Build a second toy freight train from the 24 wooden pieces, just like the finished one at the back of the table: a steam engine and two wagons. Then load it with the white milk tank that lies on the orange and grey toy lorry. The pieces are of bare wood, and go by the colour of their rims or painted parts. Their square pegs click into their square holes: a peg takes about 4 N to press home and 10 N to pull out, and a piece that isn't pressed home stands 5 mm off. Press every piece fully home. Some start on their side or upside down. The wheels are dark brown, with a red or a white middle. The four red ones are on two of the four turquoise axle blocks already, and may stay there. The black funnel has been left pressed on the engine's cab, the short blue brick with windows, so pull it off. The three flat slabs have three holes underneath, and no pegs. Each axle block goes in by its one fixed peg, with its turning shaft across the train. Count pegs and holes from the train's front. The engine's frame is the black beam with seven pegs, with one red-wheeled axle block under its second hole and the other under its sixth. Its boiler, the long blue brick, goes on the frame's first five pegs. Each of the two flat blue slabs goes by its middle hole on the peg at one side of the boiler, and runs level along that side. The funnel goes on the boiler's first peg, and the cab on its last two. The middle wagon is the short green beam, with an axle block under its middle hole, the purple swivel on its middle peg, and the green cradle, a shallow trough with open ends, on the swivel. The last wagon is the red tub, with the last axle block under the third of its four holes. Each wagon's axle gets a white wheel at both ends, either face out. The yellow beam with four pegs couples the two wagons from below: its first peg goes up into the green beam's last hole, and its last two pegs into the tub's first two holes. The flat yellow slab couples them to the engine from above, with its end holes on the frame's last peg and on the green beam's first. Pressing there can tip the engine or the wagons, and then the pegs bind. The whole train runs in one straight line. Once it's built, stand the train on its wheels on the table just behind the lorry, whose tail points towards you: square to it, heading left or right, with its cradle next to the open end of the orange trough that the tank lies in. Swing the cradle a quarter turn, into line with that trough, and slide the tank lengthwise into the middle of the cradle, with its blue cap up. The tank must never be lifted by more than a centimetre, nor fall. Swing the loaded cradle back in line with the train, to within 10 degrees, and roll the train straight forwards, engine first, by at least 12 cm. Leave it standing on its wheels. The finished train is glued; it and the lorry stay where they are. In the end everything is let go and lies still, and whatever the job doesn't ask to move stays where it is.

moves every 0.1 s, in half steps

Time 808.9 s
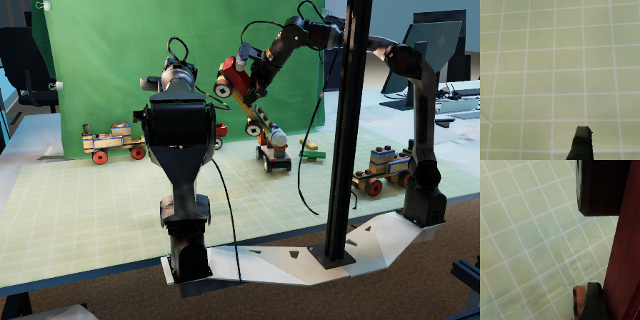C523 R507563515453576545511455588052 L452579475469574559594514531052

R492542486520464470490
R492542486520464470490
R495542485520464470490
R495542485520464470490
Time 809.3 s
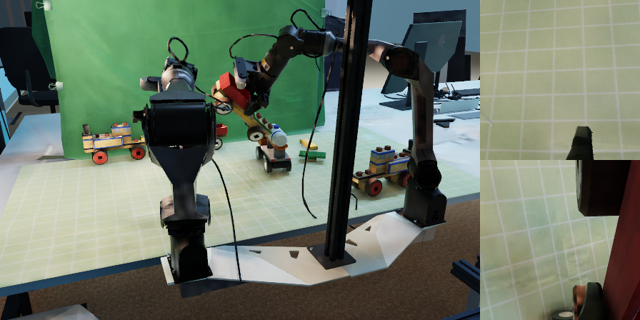C523 R505569513456578544485445582052 L452579475469574559594514531052

R495544485518464469490
R496544486518464469490
R499542486518464469490
R499542486518464469490
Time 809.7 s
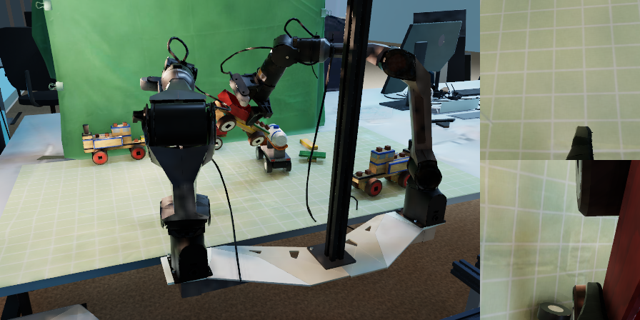C523 R505576511460581543459442571052 L452579475469574559594514531052

R499542486518464469490
R499542486518464469490
R502542485518464469490
R503542483516462468490
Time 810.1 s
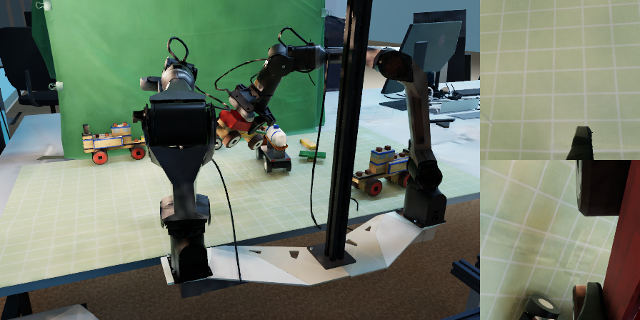C523 R504582508464583543436445554052 L452579475469574559594514531052

R505542484516462468490
R505542484516462468490
R506542485515462470490
R506542485515462470490
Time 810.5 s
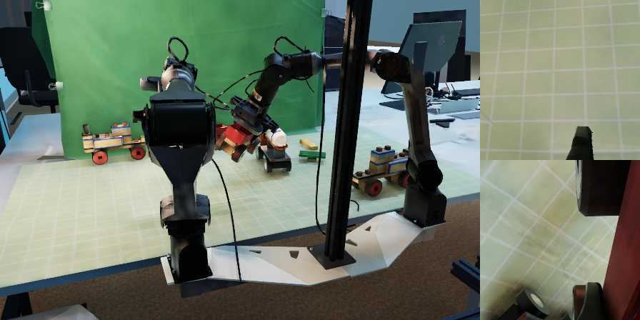C523 R504588506468585542418452533052 L452579475469574559594514531052

R506542485515462470490
R508542486516462468490
R509542484516462468490
R511540485515462467490
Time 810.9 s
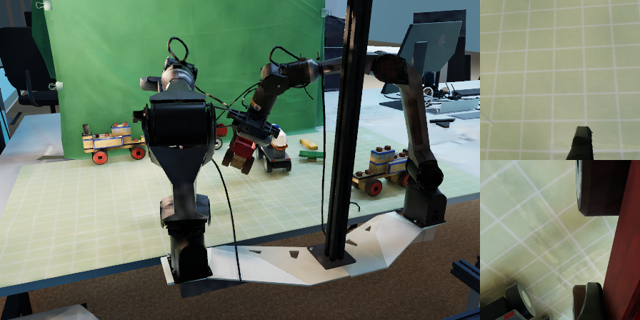C523 R504594503471586543407464509052 L452579475469574559594514531052

R513540486515462467490
R513540486514462469490
R515542486514462469490
R515542486515462467490
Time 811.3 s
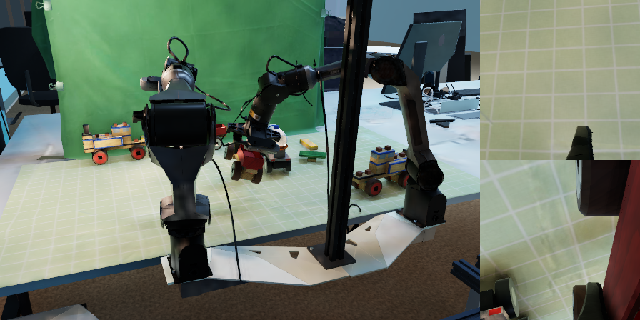C523 R505599501474587543403479485052 L452579475469574559594514531052

R515542486513462466490
R517540487513462466490
R517546491510470471490
R516548493509478477490
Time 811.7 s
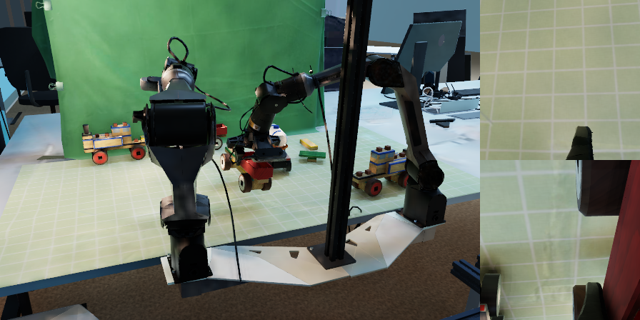C523 R506605498478588543407494464052 L452579475469574559594514531052

R513538498506488485490
R512536500504494489490
R511532502502498492490
R512532503501500494490
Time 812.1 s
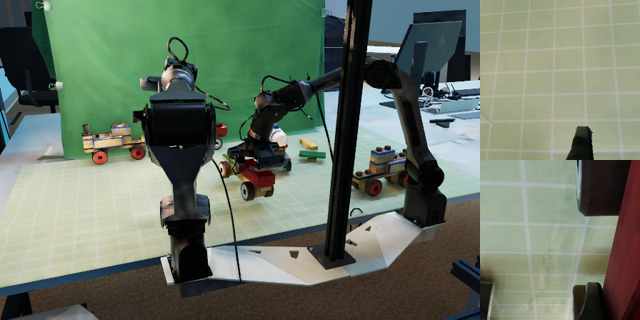C523 R506610498478588543409498459052 L452579475469574559594514531052

R512526503501502494490
R512524503501504494490
R512522503501504494490
R512520503500504496490
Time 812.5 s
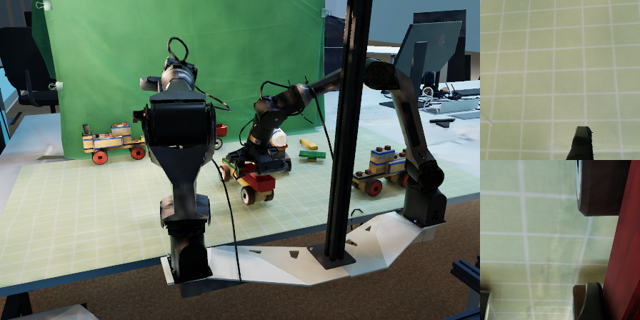C523 R506613498478587543409498458052 L452579475469574559594514531052

R513522505500504496490
R515522506500506496490
R514518508501506494490
R516514509501506494490
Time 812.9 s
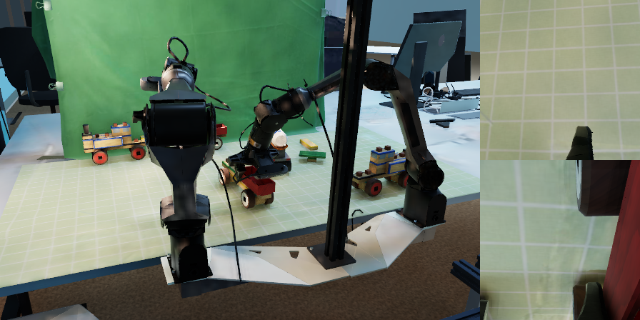C523 R506615498478587543409498458052 L452579475469574559594514531052

R515510506501506494490
R515508506501506494490
R515508506501506494490
R515508506501506494490
R515508506501506494490
R515508506501506494490
R515508506501506494490
R515508506500504496490
R511506504500504496490
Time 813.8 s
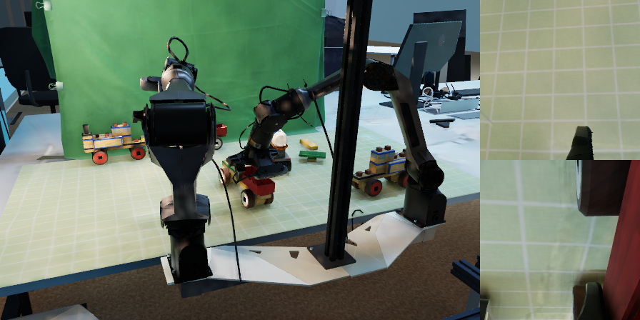C523 R506615498478587544409498459052 L452579475469574559594514531052

R511506502
R511506502
R511506502
R510506503
R510506503
R511506504
R511506502
R511506502
R511506502
R511506502499502495522
R511506502499502495522
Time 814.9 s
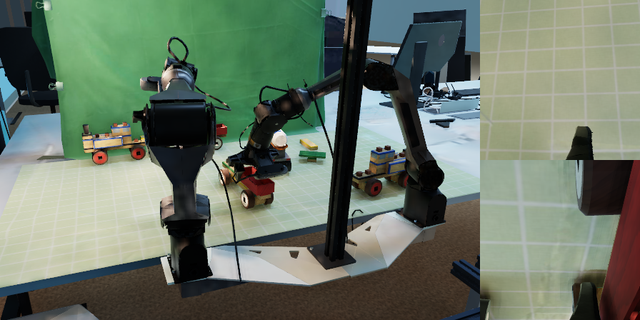C523 R506615498478587544409498459064 L452579475469574559594514531052

R511506502500502496514
R509506501
R509506501
R511506502
R511508502
R513484494
R515462486
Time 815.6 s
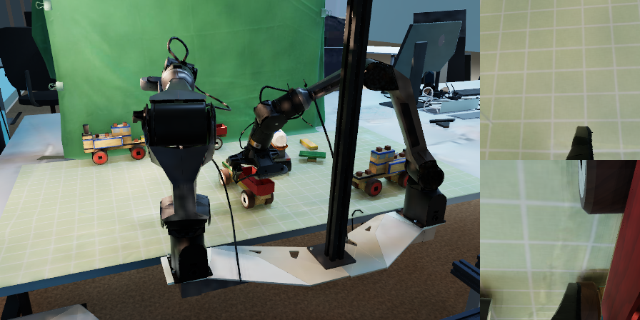C523 R506615498479587545409499460072 L452579475469574559594514531052

R515440483
R511424481498502499500
R512420500497508505500
R514420520497516510500
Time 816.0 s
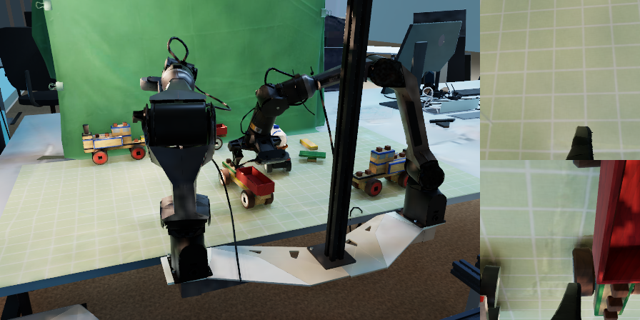C523 R507603497478586546408497462072 L452579475469574559594514531052

R514436524497518510500
R528458544492526509500
R542476559489532510500
R545488558491532508500
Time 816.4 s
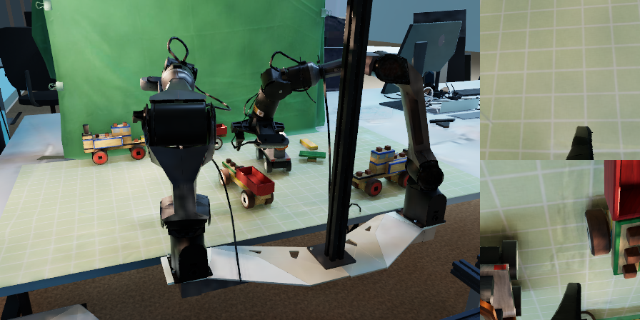C523 R510595505478585547404490474072 L452579475469574559594514531052

R551492560491534508500
R555494560488536509500
R549496552488532509500
R553494552489534510500
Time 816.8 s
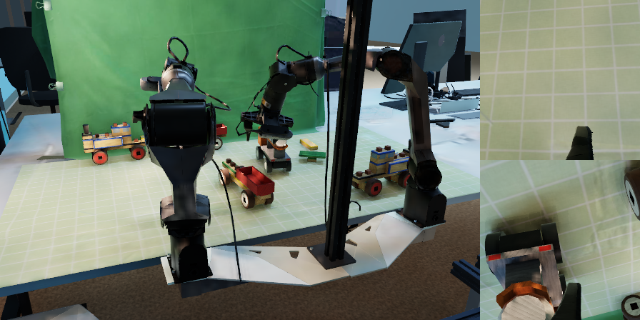C523 R517593515483586548402484492072 L452579475469574559594514531052

R557494554490536513500
R550496545491532511500
R552494546490532513500 L519496523501512498538
R554492546490534513500 L540492546499522497538
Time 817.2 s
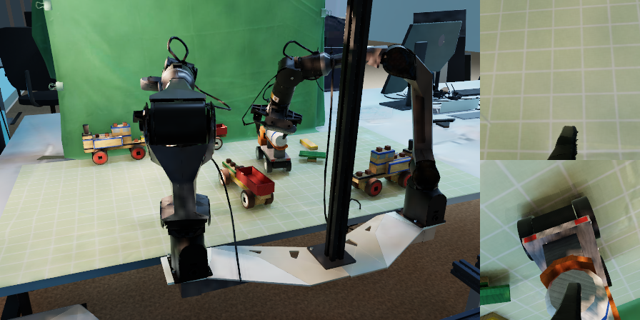C523 R526591524487586549403479511072 L453579476471575559595514530075

R550494538490530513500 L544490551501526498524
R551496536493530512500 L555488557501530498505
R550496534493530512500 L561486559504532498500
R553496536492530514500 L568486565502534497500
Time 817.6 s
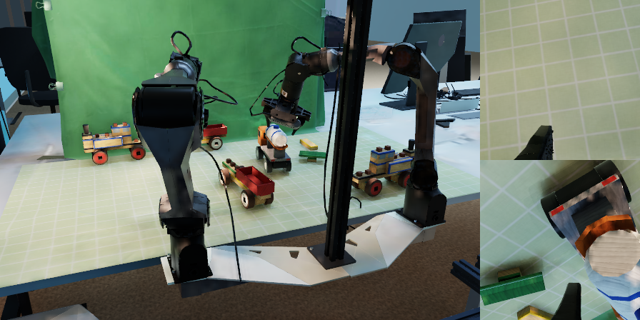C523 R534590532490587549408473528072 L461578485481576562598512515089

R554494534494532515500 L574486564504534498500
R555494532494532515500 L578488561504534498500
R556496530494532515500 L579490560504534498500
R538498518493522512500 L555492541504524498500
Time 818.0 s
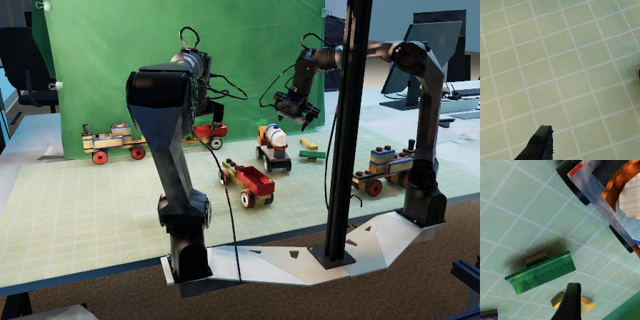C523 R543588538493587549416468544072 L473577495493577563599510498089

R539498516495522513500 L557492538504524498500
R544498516495524513500 L566492538504528498500
R554496522495530516500 L581492547504532498500
R538498515496522511500 L559494534504524498500
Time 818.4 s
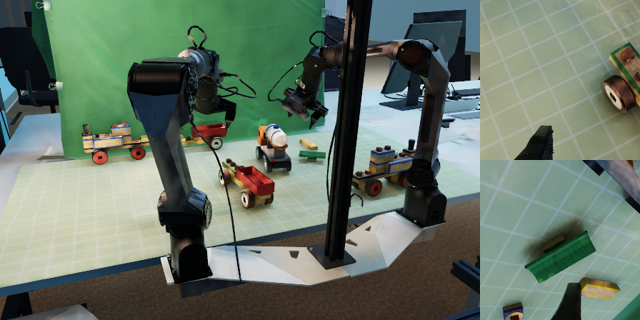C523 R550587542494587550425464555072 L482578501503578563599508485089

R537498512496522511500 L562494532504522498500
R543498514495524513500 L570494531504524498500
R554498518495530516500 L586494536504530498500
R538500510496522511500 L563494527504522498500
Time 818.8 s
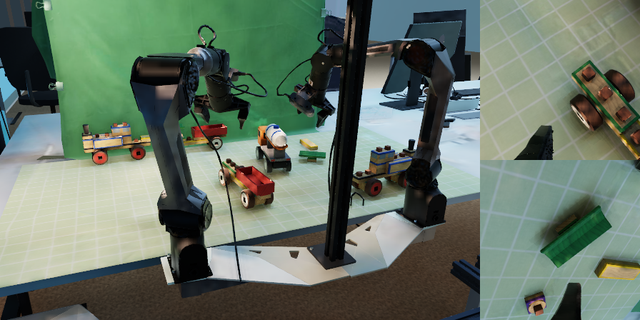C523 R558586545496587550435460565072 L493578505512578561596507473089

R537498508497522512500 L565496524504522498500
R543498509497524512500 L574498524505522496500
R555498513498530515500 L589500526505528496500
R537500508497522512500 L565498519506520497500
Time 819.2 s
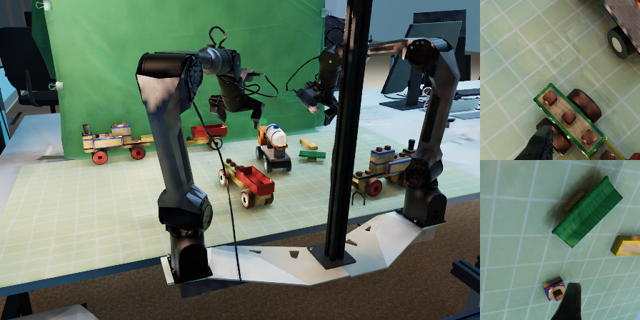C523 R565585548499586550446457572072 L503579509520578559592505462089

R536500505497522512500 L567498516506520497500
R542498504498524515500 L574498516505522496500
R554498506497530517500 L589500517505526496500
R537498503497522512500 L566498513504520498500
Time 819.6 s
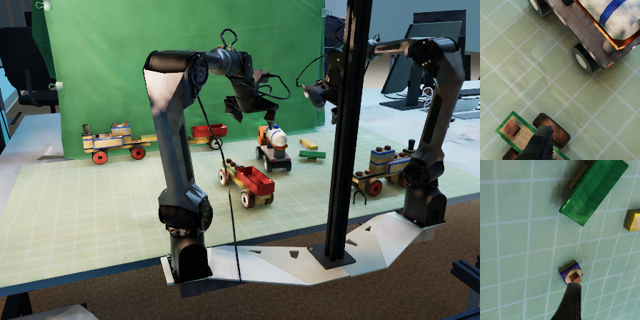C523 R573584549501586551459454579072 L514580511527578557588504453089

R536498502499522513500 L567498509504520498500
R541500501499524513500 L575500507505522496500
R554498503500530516500 L591504507505526496500
R537500501499522513500 L569500505505518496500
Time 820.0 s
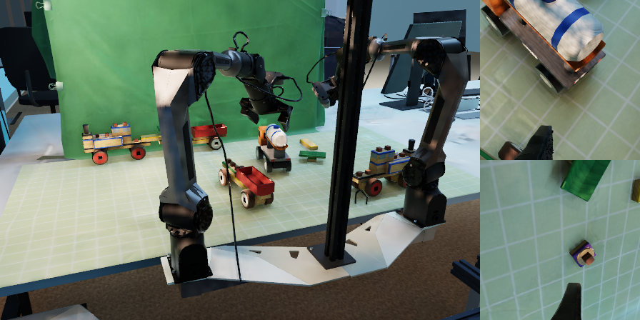C523 R580583551503586551472452583072 L526582512534577553582503443089

R536500498499522513500 L569502501505518496500
R540500498501524514500 L575502498505520496500
R551498500500528516500 L592504498506524494500
R534500497499520513500 L567502497505518496500
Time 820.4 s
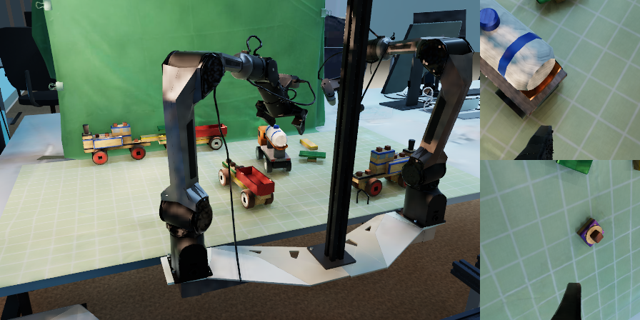C523 R588582551506586551486450585072 L537584512540577550576502435089

R533500496501522514500 L568502495505518496500
R538500494503524515500 L574504492505518496500
R550498494502530517500 L589506490506522494500
R551498492503532518500 L595510484506524494500
